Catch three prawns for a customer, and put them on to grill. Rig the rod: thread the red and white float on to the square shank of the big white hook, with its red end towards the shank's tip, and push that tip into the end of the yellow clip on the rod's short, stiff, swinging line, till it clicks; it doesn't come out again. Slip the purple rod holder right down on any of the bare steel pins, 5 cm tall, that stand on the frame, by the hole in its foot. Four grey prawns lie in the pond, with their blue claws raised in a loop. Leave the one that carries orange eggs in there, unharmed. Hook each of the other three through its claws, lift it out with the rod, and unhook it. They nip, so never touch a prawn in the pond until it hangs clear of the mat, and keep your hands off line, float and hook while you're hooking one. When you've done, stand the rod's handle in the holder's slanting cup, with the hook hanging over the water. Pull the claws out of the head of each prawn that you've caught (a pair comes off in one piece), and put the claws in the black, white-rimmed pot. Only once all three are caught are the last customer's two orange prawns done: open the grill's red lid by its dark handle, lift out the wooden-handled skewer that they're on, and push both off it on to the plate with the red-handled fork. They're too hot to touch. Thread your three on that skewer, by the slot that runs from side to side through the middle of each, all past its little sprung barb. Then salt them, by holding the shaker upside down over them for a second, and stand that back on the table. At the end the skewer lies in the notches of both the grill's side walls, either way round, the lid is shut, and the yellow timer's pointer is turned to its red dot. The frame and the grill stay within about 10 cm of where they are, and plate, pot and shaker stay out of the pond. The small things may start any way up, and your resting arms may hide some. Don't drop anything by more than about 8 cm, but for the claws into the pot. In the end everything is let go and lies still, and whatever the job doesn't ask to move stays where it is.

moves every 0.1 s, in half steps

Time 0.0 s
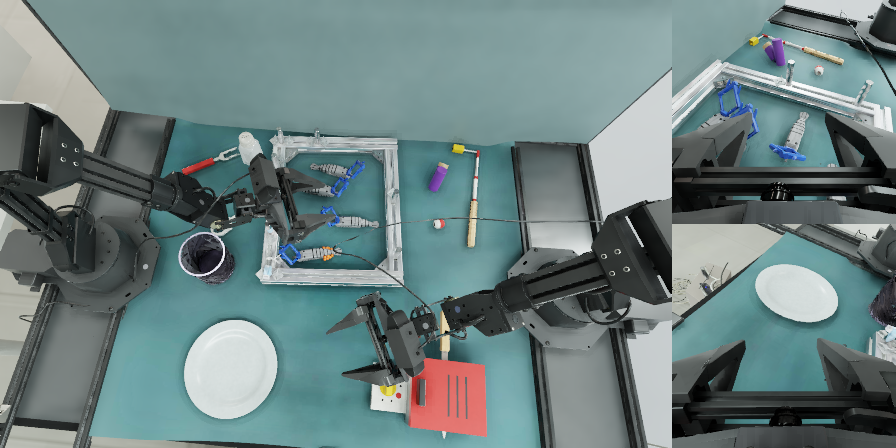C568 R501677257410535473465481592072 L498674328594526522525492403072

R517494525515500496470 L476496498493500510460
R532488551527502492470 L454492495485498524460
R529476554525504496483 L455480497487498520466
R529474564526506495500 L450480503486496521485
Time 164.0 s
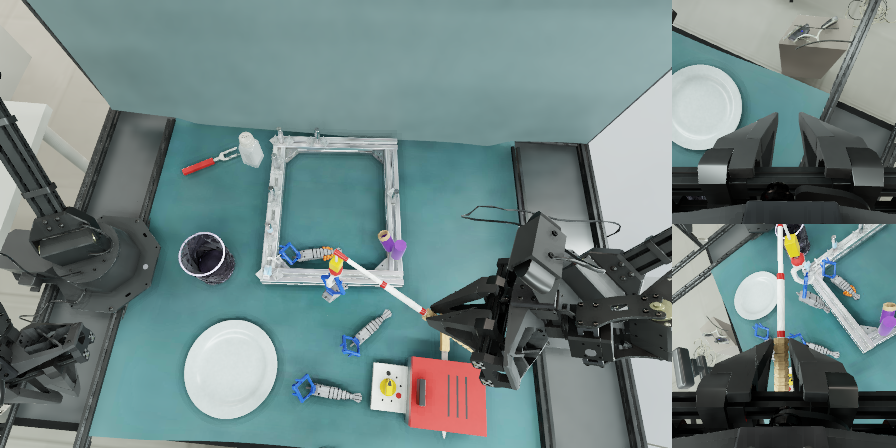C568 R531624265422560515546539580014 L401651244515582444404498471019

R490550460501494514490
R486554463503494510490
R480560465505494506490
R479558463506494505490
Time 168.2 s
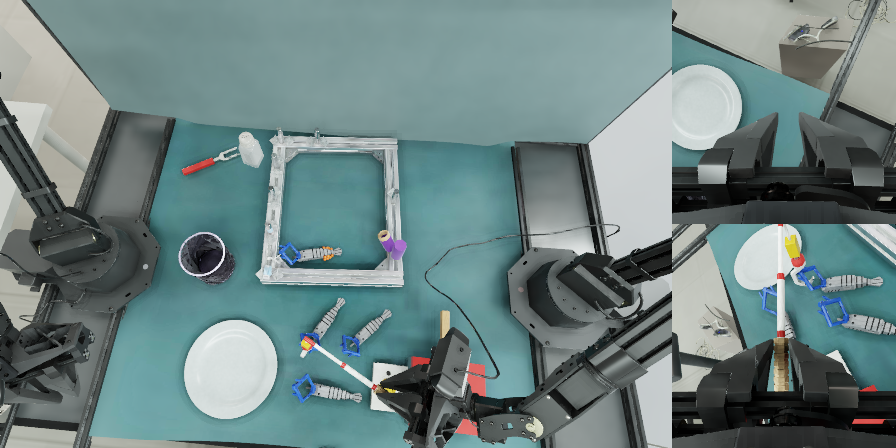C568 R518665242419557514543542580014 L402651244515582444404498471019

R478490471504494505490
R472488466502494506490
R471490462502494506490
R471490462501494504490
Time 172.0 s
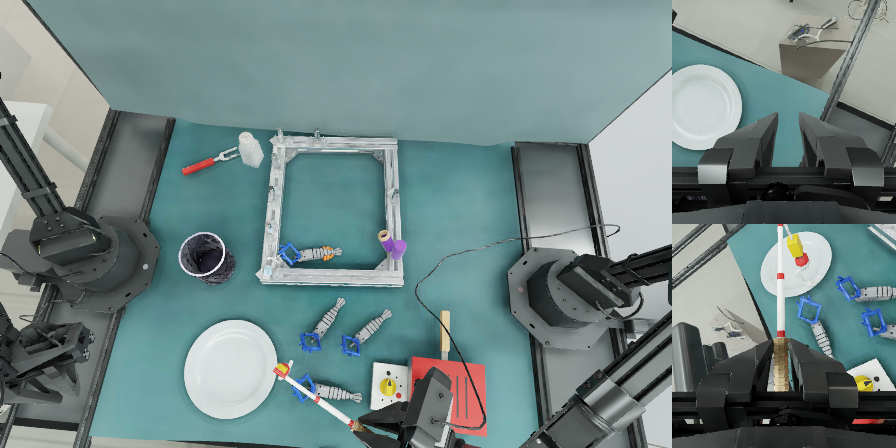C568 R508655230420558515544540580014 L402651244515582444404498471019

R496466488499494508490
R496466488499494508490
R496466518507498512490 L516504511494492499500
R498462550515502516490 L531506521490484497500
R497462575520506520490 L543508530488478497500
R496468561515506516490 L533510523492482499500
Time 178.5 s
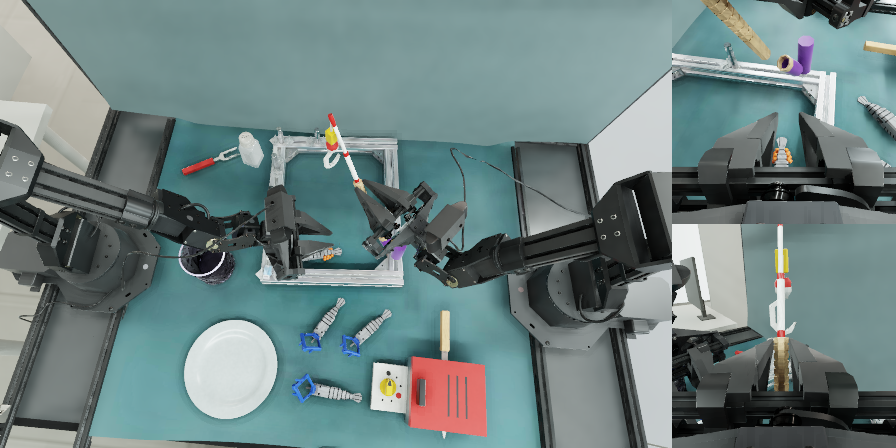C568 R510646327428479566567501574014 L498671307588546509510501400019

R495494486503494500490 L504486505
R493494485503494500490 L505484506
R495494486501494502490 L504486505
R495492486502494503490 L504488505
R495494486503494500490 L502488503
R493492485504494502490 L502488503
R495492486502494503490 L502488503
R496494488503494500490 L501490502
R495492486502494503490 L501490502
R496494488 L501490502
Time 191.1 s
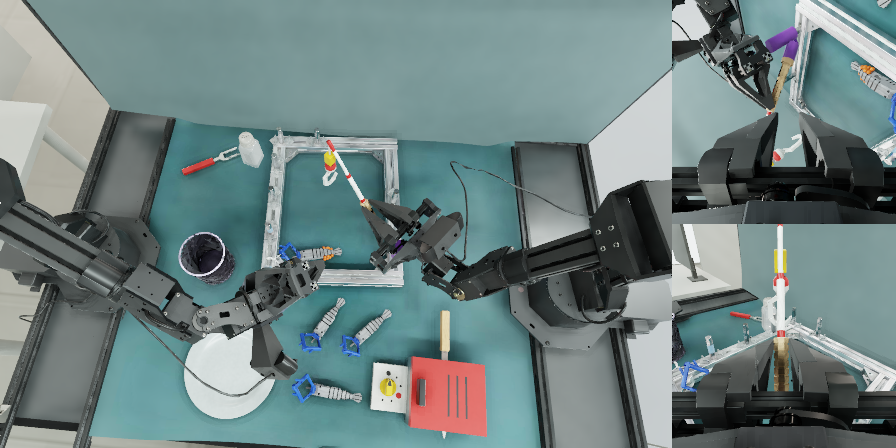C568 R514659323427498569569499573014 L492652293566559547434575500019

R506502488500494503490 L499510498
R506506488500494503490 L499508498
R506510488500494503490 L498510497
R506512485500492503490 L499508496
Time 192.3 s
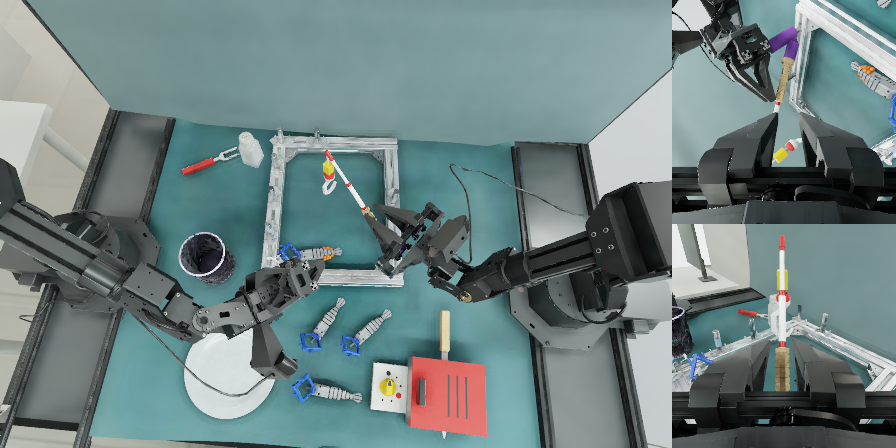C568 R516661321424497565565501576021 L492652293566559547434575500019

R499502496 L499508498
L499508496
L499508496
R499500496500498500523 L499510498
R500502497500500500523 L499510498
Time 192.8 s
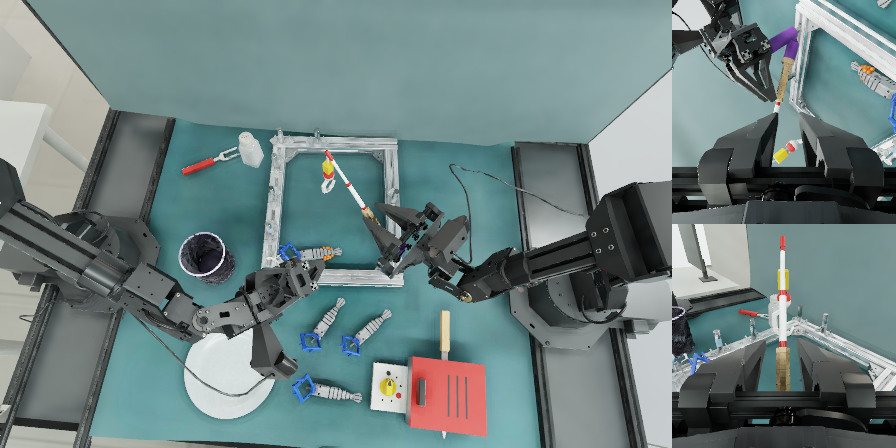C568 R516661321424497565565501576036 L492652293566559547434575500019

R499500498500500500513 L499508498
L499510498
L499508498
L498510497
L499508496
R513502485 L499510498
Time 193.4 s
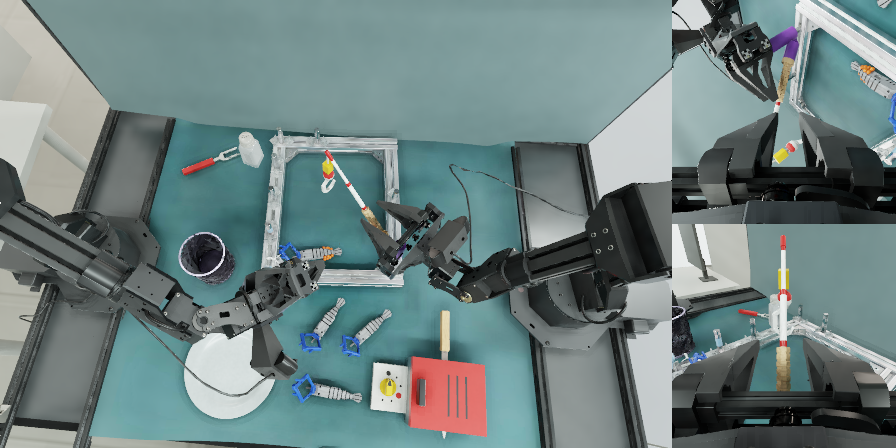C568 R516662320424497565565501576043 L492652293566559547434575500019

R526502475 L499510498
R531500471 L499510498
R521494481 L499508498
R520490487 L498510497
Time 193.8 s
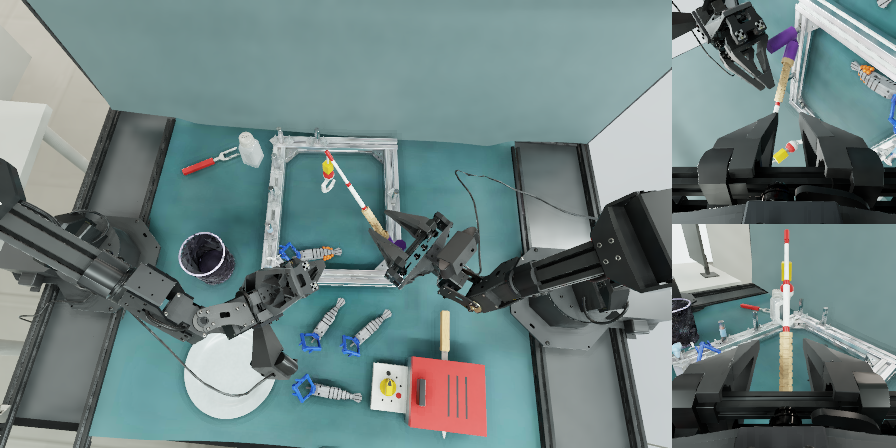C568 R520663316424498565565500576043 L492652293566559547433575500019

R520492490 L498506497
R520492487 L498508497
R516492488 L499508498
R516492488 L499506496
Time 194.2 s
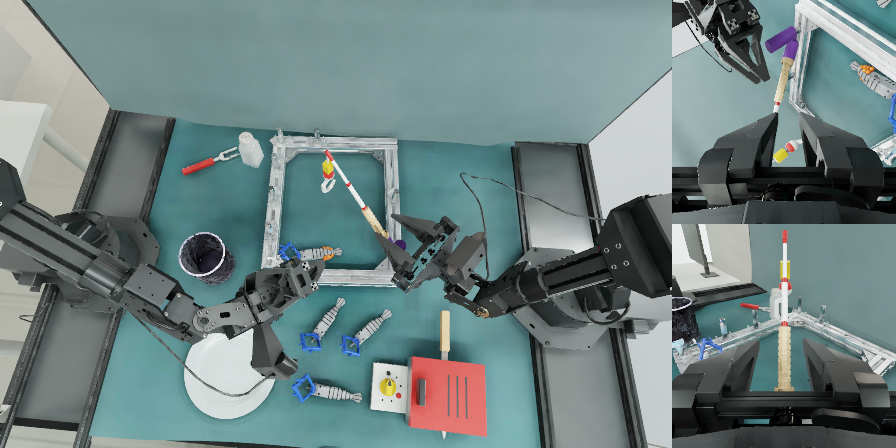C568 R523663314424498565565500576043 L492652293566559547433575500019

R516492491 L499506496
R516494488 L498506497
R514494495 L499506496
R508494497 L499506498
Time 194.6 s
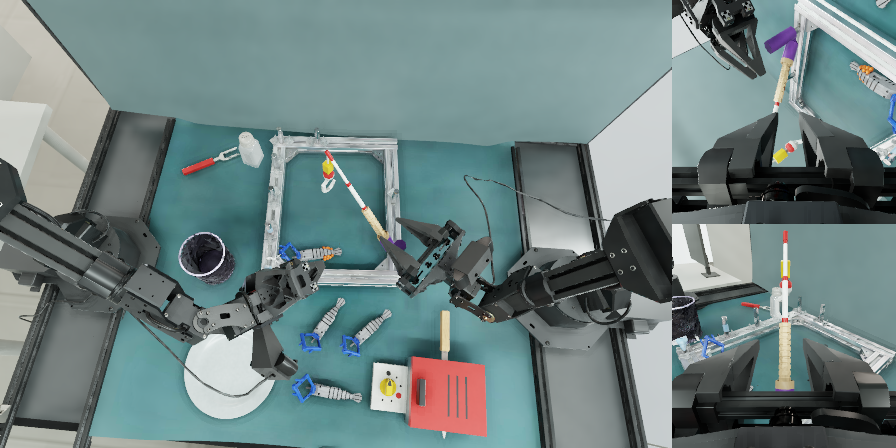C568 R525663312424498565565500576043 L492652293566559547433575500019

R504494499 L499504498
R504492502 L499504498
R504494502 L499506498
R503494500 L499504498
R503496500 L499504498
R503494500 L499504498
R503494500 L499504498
R503496500 L499504498
R503496500 L499504498
R503496500 L499506498
hold
R500496500
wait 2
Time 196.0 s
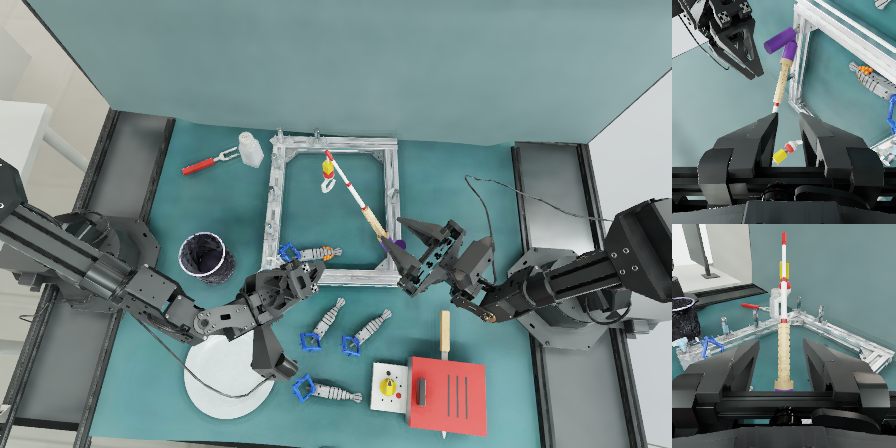C568 R525662312424497565565500576043 L492653293566559547433574500019

R500498490484508502500 L503514485506510511540
R498496481471514502500 L507528470513522523540
R491496472461518502500 L510534457516528528538
R487498470458520502500 L511534451516530528519
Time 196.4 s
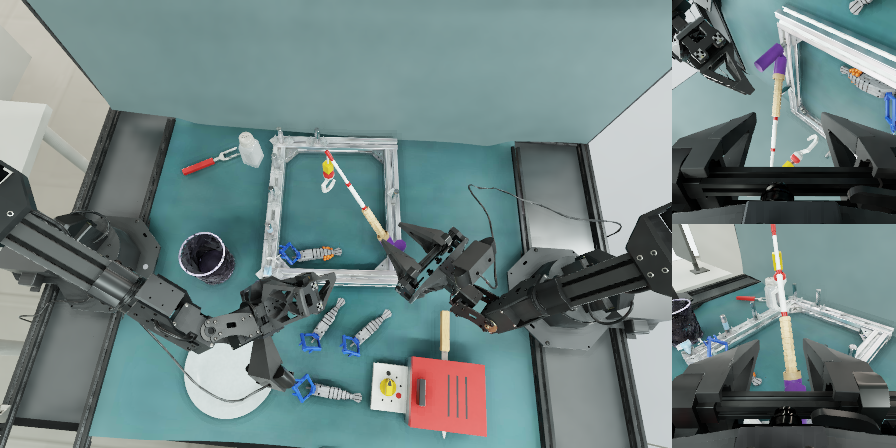C568 R525662310430509571572512569043 L493657288563563545425564515066

R487500470457522503500 L512532453513528527508
R487502470457520503500 L512532453513528527500
R487502470458520502500 L512532453516528528500
R487502470458520502500 L512532453516530528500
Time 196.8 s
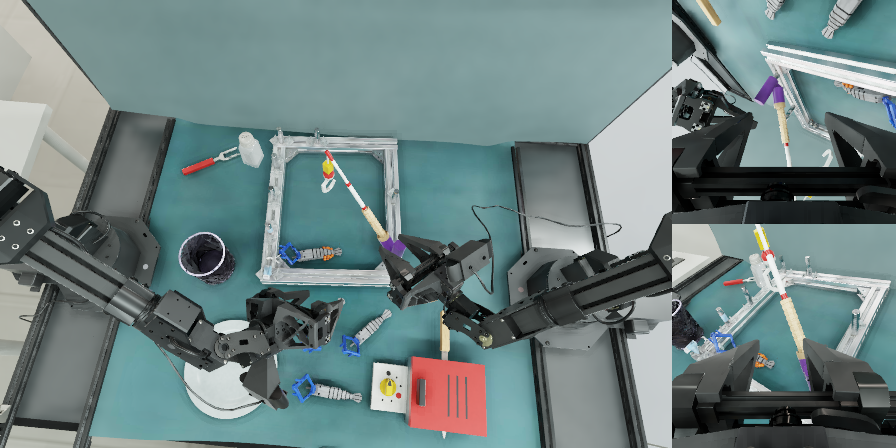C568 R525663305441527576580528553043 L495663281559570541419547536071

R486502468457520503500 L511534451515530529500
R484504467457520503500 L512532453513528527500
R484504467457520503500 L512532453513528527500
R483504465458520504500 L511530451515528529500
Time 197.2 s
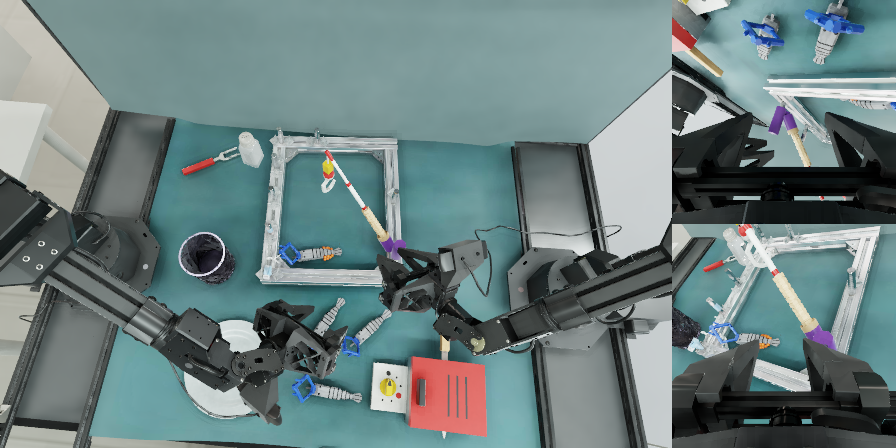C568 R524666300452546574586539532043 L498669273553576538421528554071

R482502463458518504500 L510532454516528528500
R482504463458520504500 L510530454515528526500
R483502468458520504500 L510530454513528527500
R483504471458520504500 L510530454515528529500
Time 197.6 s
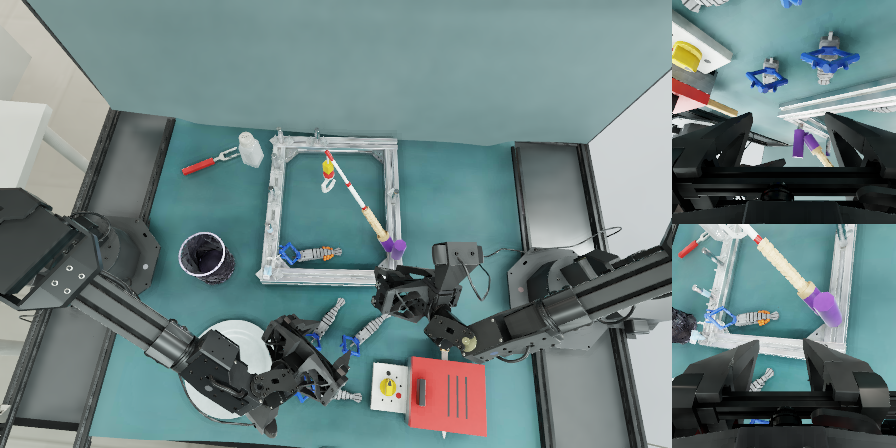C568 R523668294460564566589545510043 L500676265545581538429507570071

R482506473457520503500 L515536463514524525500
R479504473458520504500 L520542477511520521500
R478504471458520504500 L516526488504512512500
R478506471458522504500 L509506496501504504500
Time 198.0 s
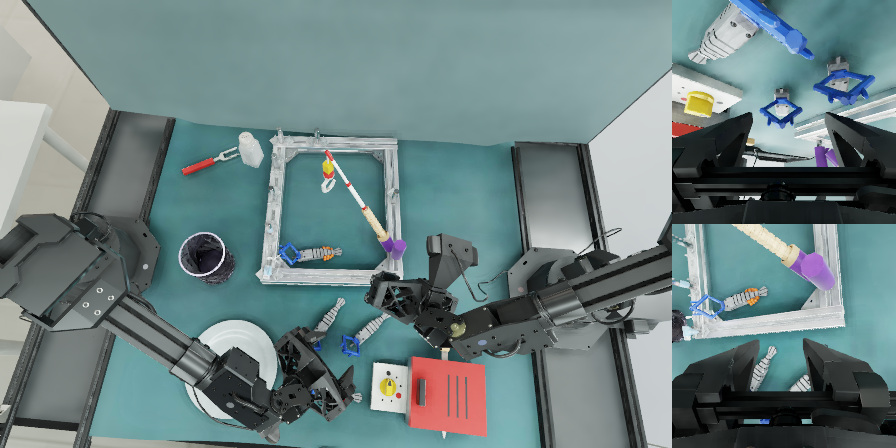C568 R522671289468579553588545486043 L503683260540583539437494577071

R479508473458520504500 L507494500
R479512473458520504500 L504492502
R479516473457520503500 L503492500
R477516473460520503500 L504492502
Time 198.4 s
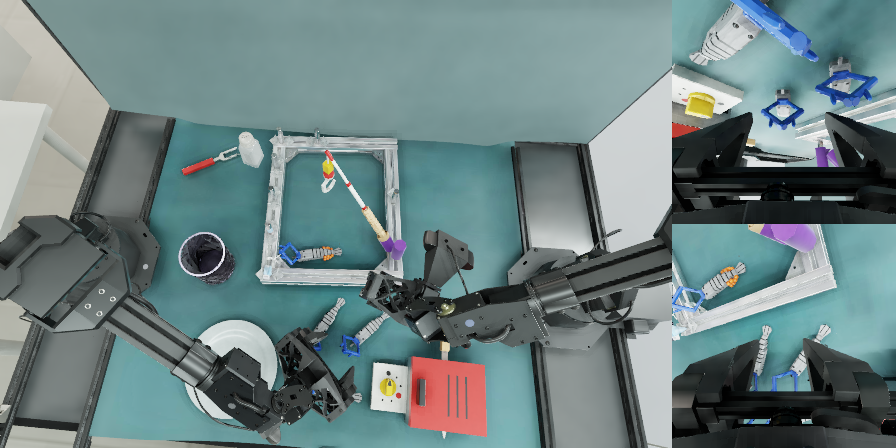C568 R522674283474590535585538464043 L503683260540583539437494578071

R477514473460522503500 L504492502
R477516473460520503500 L504492502
R477518473458520504500 L504492502
R475518474458522504500 L504490502
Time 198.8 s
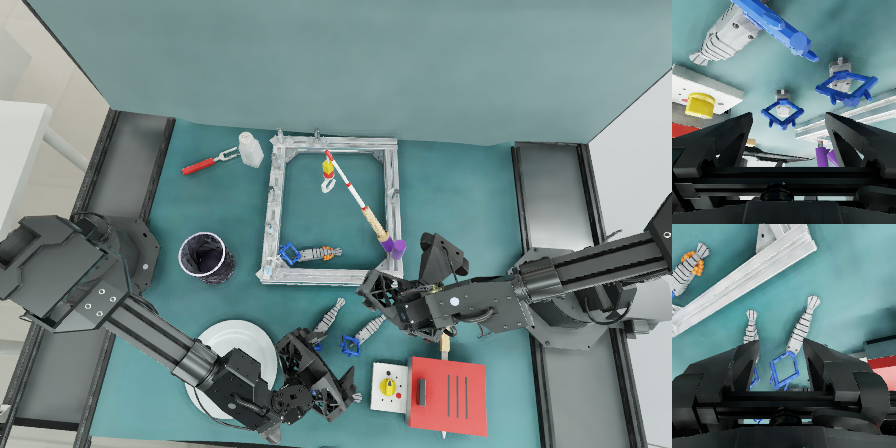C568 R521678278478596514579526445043 L503683260540583539437494578071

R475518474456522506500 L504492502
R475520474459522506500 L504492502
R476524475458524504500 L504492502
R482528476461522502500 L504492502
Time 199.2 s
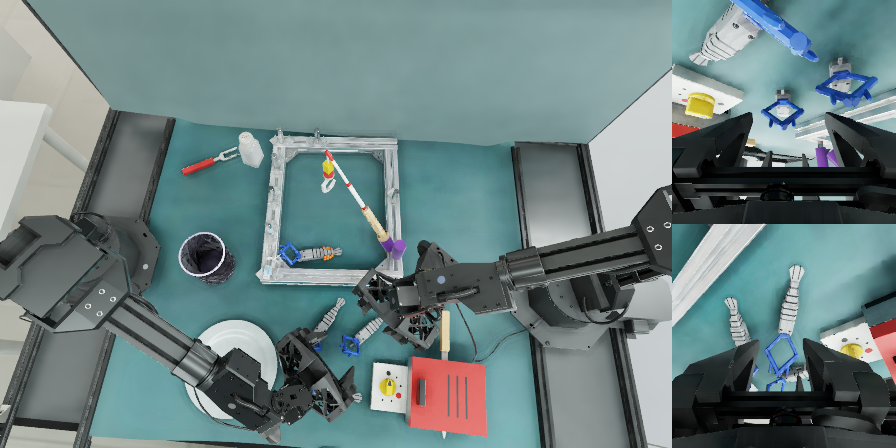C568 R518682272477597493571511430043 L503683260540583539437494578071

R486520488474516502500 L503490500
R487520493482510503500 L502492503
R488520497488508504500 L502492503
R489520499491508502500 L502492503
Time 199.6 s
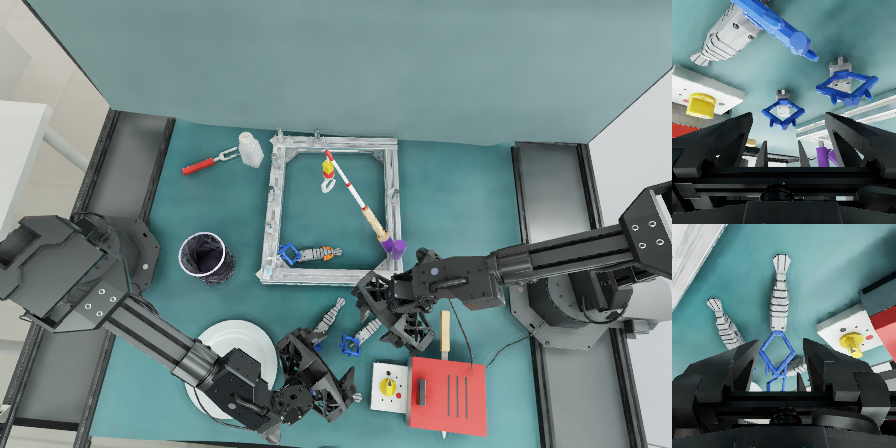C568 R517685269476596483566503425043 L503683260540583539438494578071

R487516500491506502500 L502492503
R488516501494504502500 L504492502
R487516503494506502500 L503490500
R488516501494506502500 L502492499
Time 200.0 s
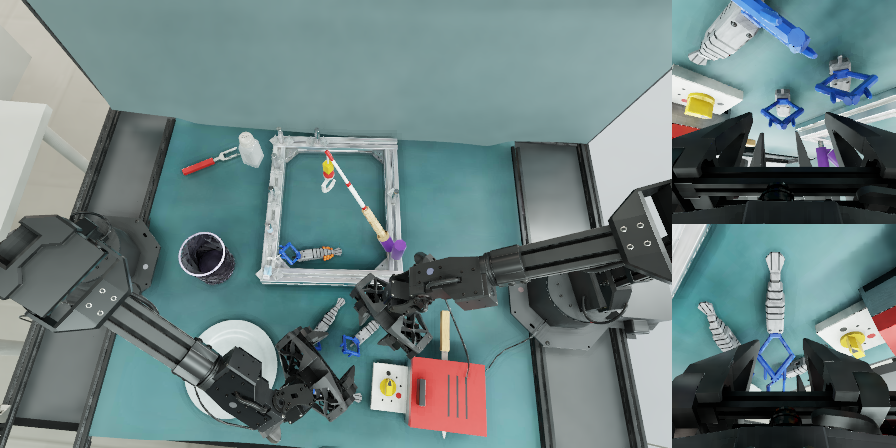C568 R517688268476595480565500424043 L503683261540583539438494578071

R491512504494504502500 L502492499
R490506507 L500494500
R493504510 L500494500
R492502509 L502494499
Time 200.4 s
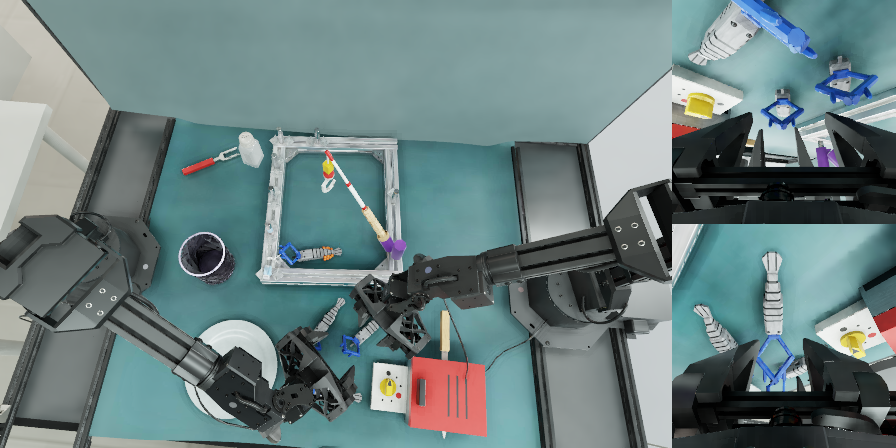C568 R516689267476594478564498424043 L503683261540583539438494578071

R492502509 L503492500
R492502509 L502492499
R492502509 L501494502
R489500509 L500494500
R492502509 L503494500
R492502509 L500494500
R492502509 L500494500
R492502509 L500494500
R492502509 L503494500
R483520508502504503500 L518504507
R476534508502504503500 L531510511498498497500
R473538508 L538520516
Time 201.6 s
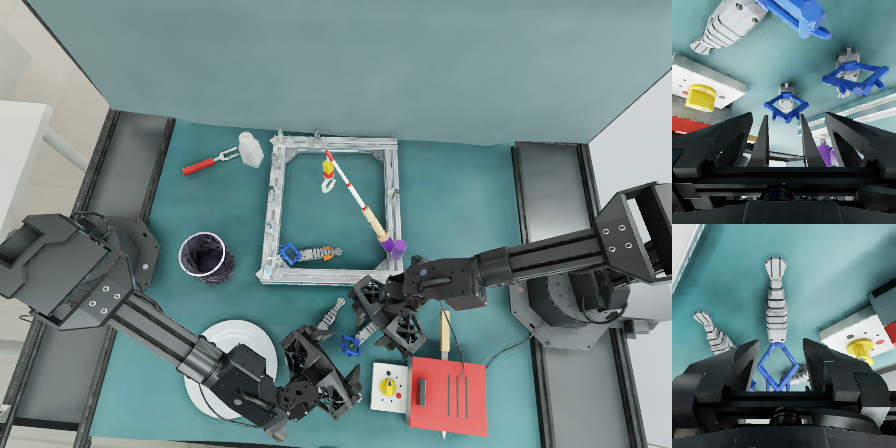C568 R516693268476595479563499423043 L507683262541583538437496577071

R476528505502504503500 L531526517500496500500
R477518503 L521530511
R476510501502502506500 L513530507
R479508499 L509528506
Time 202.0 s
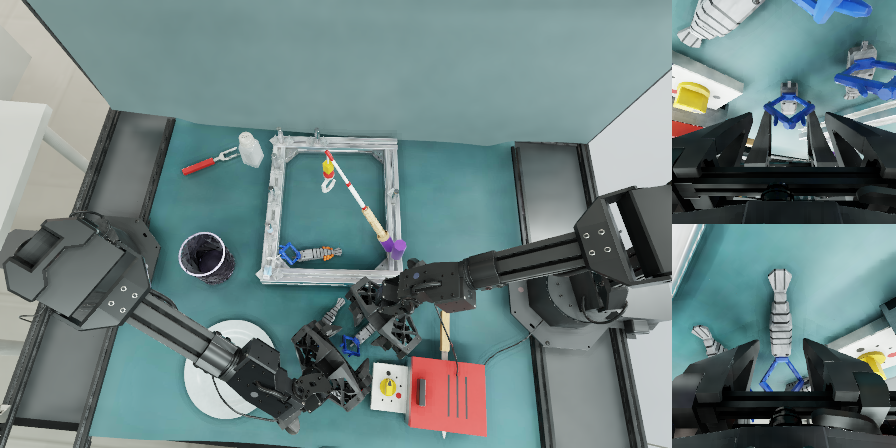C568 R515697268476595480562499422043 L510686264541583538436496577071

R480504497 L508528507
R479504499 L508524507
R480502497 L506520505
R480502497 L504516505
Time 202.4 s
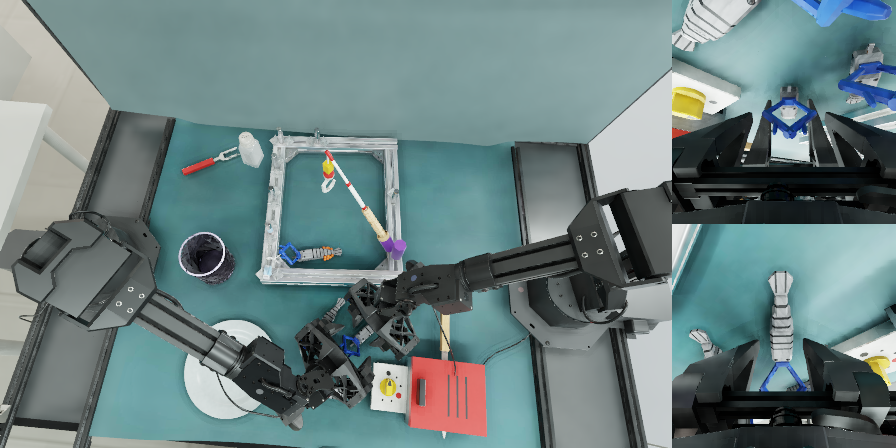C568 R514699268476595480562499422043 L511688265541583538436496577071

R478504497 L500514500
R480502497 L501512502501500502465
R482498499 L498514501501500502465
R483496501 L500512500501500502478
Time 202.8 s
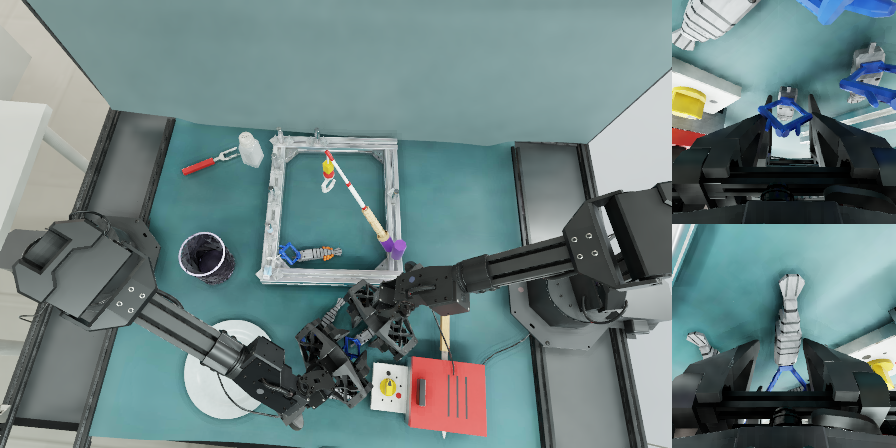C568 R514700268476595480562499422043 L512688265541583538436496577040

R484496499 L498514501501500502493
R483494501 L500514500
R482494499 L498514501
R484496499 L497514502
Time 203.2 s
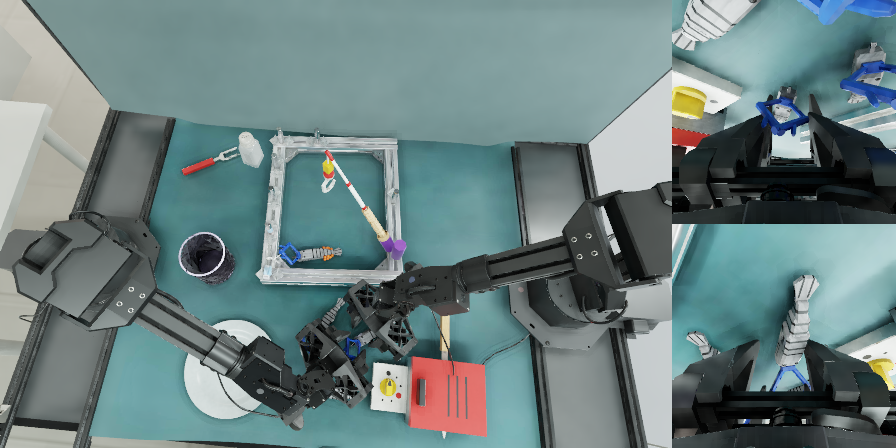C568 R514700268476595480562499422043 L512688265541583538436496577037

R484496499499500506464 L498514501
R484496502499500506464 L498514501
R484494502501500504477 L497514500
R483496508501500504487 L497514502
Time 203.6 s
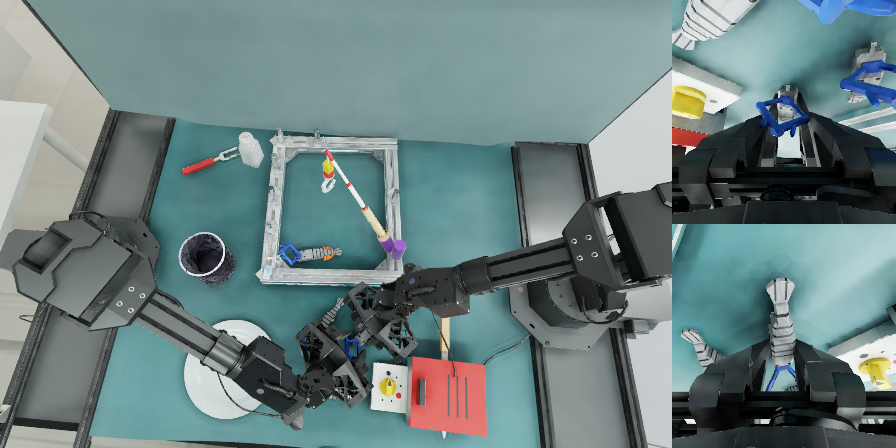C568 R514700266476595479563499422021 L512688265541583538436496577037

R485496507501502504487 L497514500
R482494506499502506487 L497514500
R485496507 L497512500
R485494507 L497514500
R483494508 L497514500
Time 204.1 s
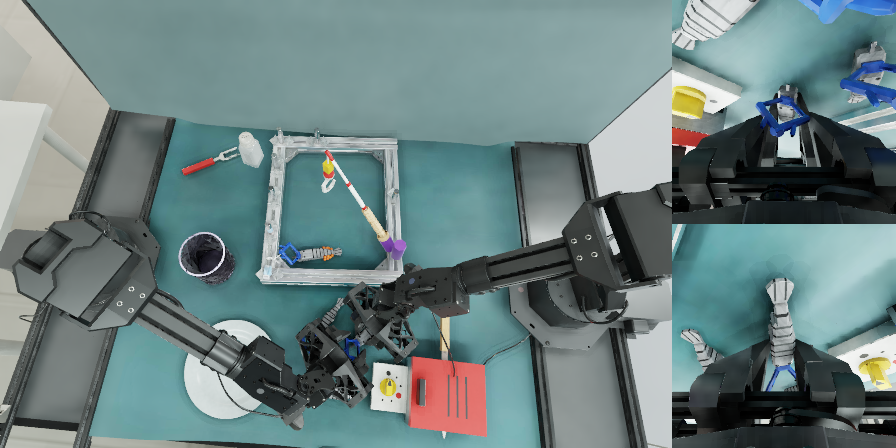C568 R514700266476595479563499422021 L512688265541583538436496577037

R485496507 L497514500
R485496507 L497514500
R483494508 L497512500
R483494508 L497512500
R485496507 L497512500
R483494508 L498512501
R485496507 L498512501
R485494507 L496512501
R485496507 L497512500
R483494508 L497512500
R485494507501502504520 L496512501500500503534
R483496508501502504520 L497510500500500503534
R483496508501502504515 L498508501501500502522
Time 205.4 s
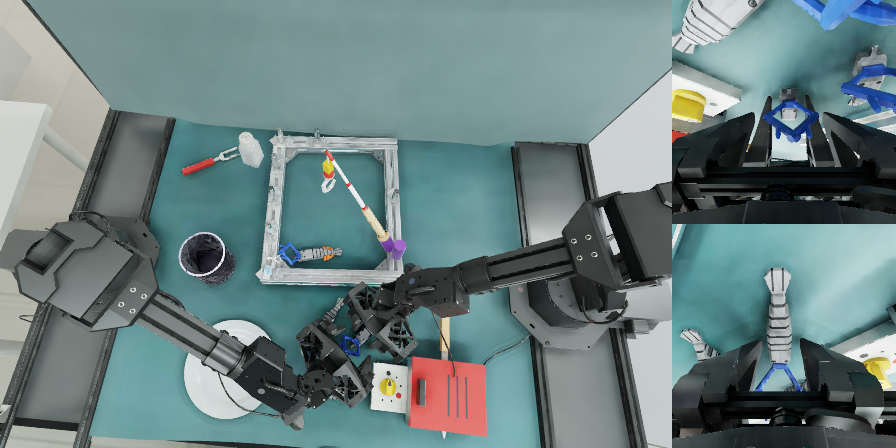C568 R513700266476595479563499422039 L512689265541583538436496577068

R485494507 L498506501501500502505
R485494507 L498504501
R485496507
R485494507
R490474513 L488486491
R497454515 L479468483
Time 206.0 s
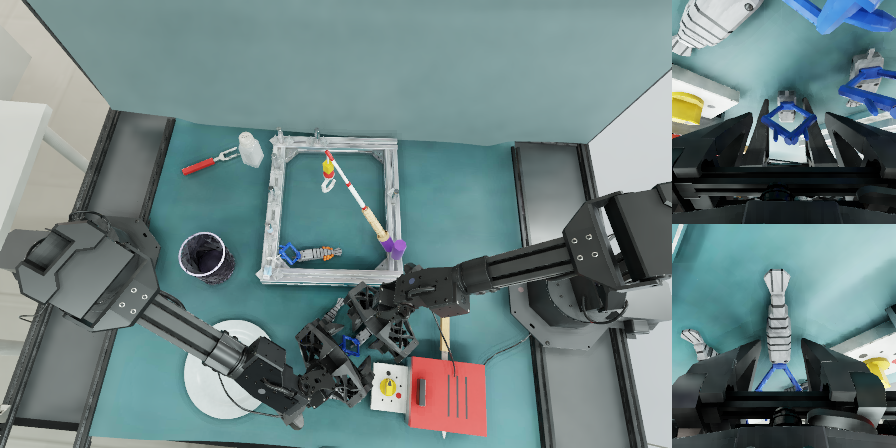C568 R514699267477595479563499422040 L511689265539583539435495576071

R502432519 L473450478
R504422522499502506500 L470430467
R501442517 L474444472
R499464511 L482466483
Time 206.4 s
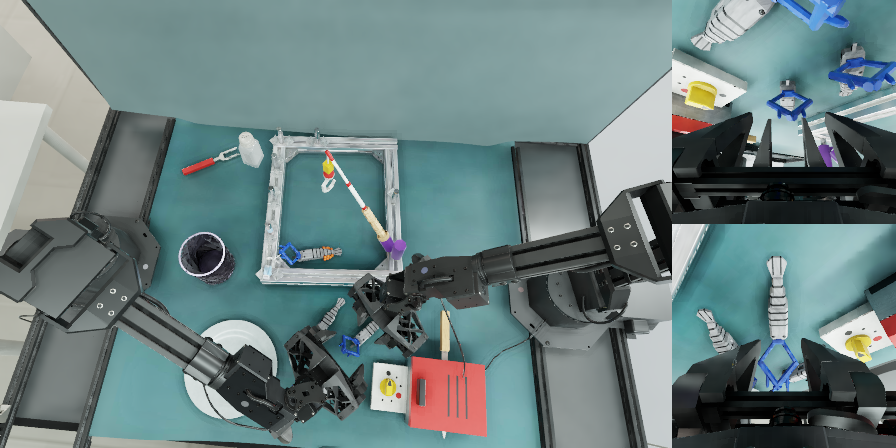C568 R516690268477595479563498423040 L507682261540583539436495577071

R495480506 L491482494
R490486507 L493486498
R489490506 L494488502
R489490506 L494488499
R488488507 L494488502
R489490506 L494488499
R489490506 L494488499
R489490506 L494488499
R489490506 L494488499
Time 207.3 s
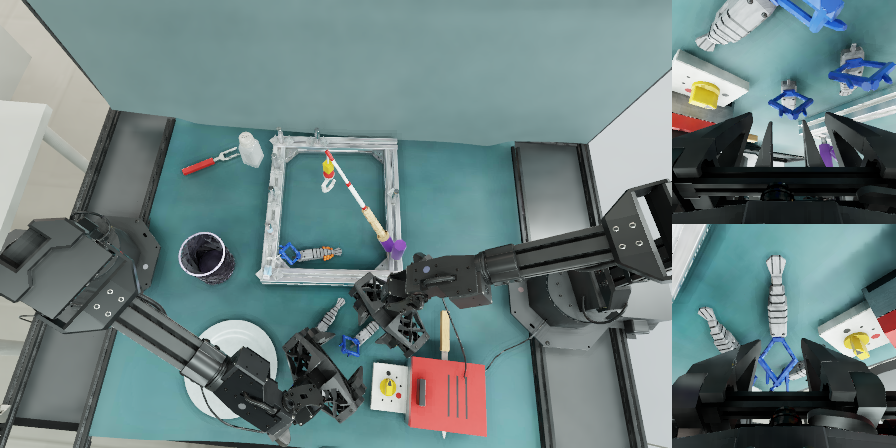C568 R516689268477595479563498423040 L507681260540583539436495577071

R490490507 L494488502
R491490504 L494492502
R491490504 L497496500
R492490506 L497496500
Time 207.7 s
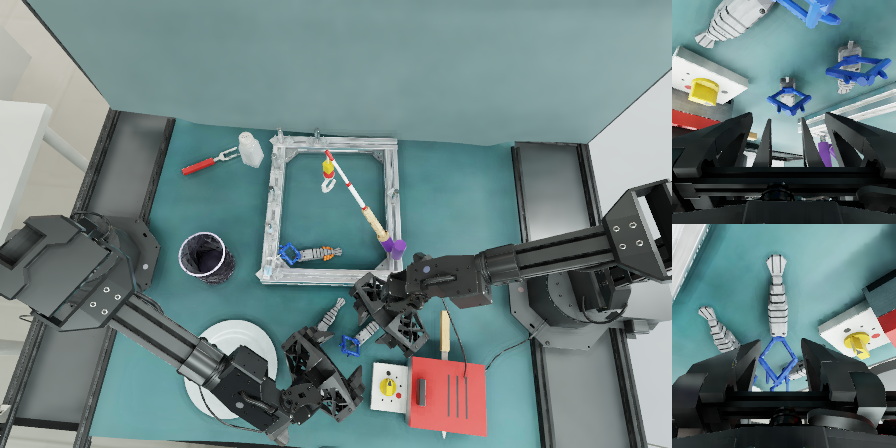C568 R516689268476595479563499423040 L506680260540583539436495577071

R492490506 L498498497
R492490506 L497498500
R492492506 L497496500
R492492506 L497496500
R492494506 L499496498
R491494504 L499496498
R494494505 L499496498
R494496505 L499496498
R494496505 L499494498
R494494505 L500494500
R494494505 L498498497
R494494505 L500494500
R494496505
R494496505
R494494505 L499494498
R494496505 L499496498
R494494505
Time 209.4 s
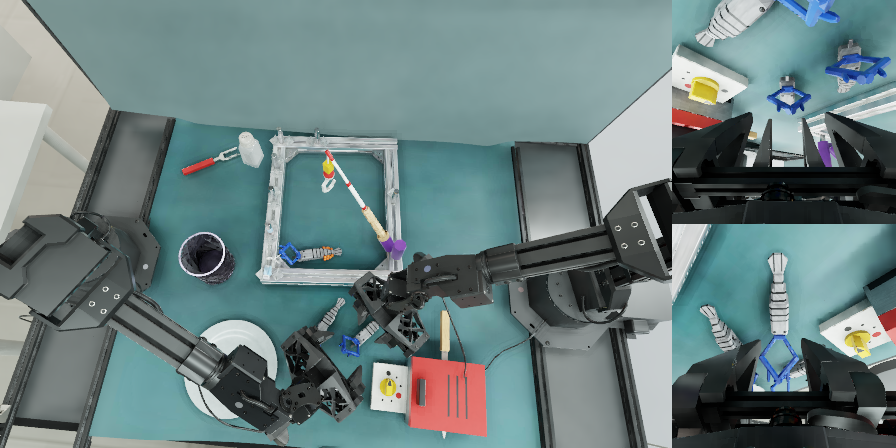C568 R516688268476595479563499422040 L506680260540583538436495577071

R495496504
R494496505
R494494505
R486514501 L506522505503502500500
R482530499 L516536511
R483542498 L519548515503504500500
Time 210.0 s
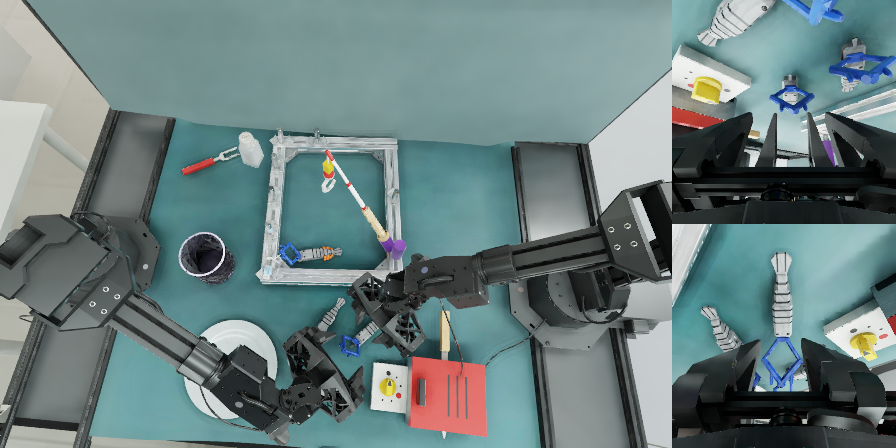C568 R514691269474594479562500422040 L507681260542583538438496578071

R485538494 L517552519
R488530494 L516550521
R488522494 L513544517
R487514493 L511542517
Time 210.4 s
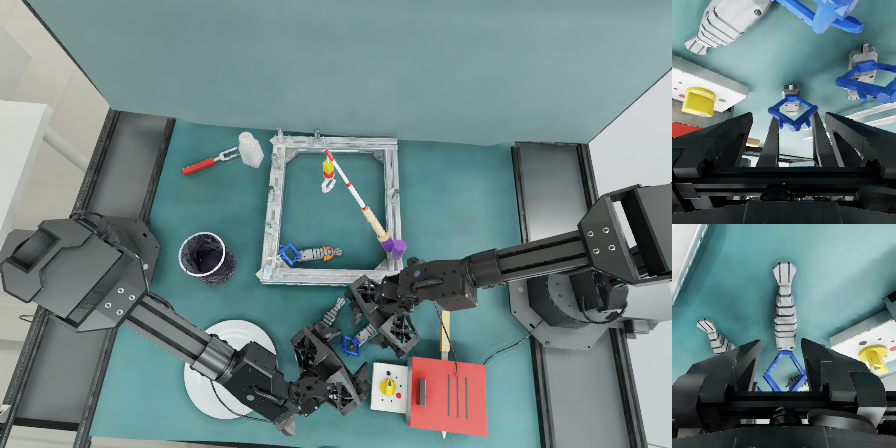C568 R514695269475595479562499421040 L510686262542583538438496579071

R488514491 L509538516
R487512493 L508534514
R487508493 L509528511
R488510491 L506524511
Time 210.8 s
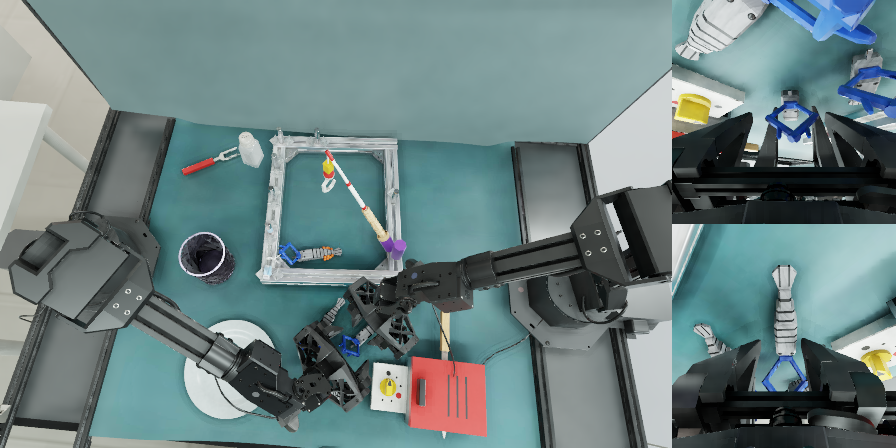C568 R513697268475595479562499421040 L511688263542583538438495579071

R486514491 L505520506
R487510493 L505516506
R488504494 L503518508
R491502494500498503467 L503520508
